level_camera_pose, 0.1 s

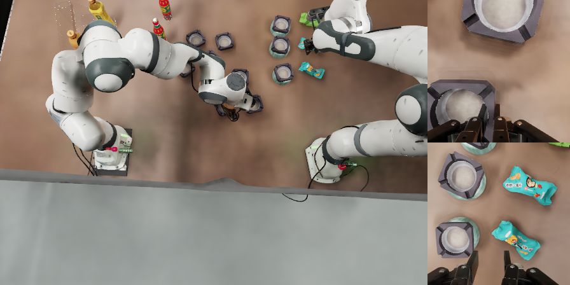R 450 1028 607, 0 100 0, 98 0 19, 36. L 72 1175 362, -2 100 -2, 45 -1 -89, 12. Camera 1210, 0 98 18, 100 0 0
R613757402500600500598500519036 L518794341498600498545499411012

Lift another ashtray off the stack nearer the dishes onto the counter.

R613757402500600500598500519035 L521795341501600500546499411000
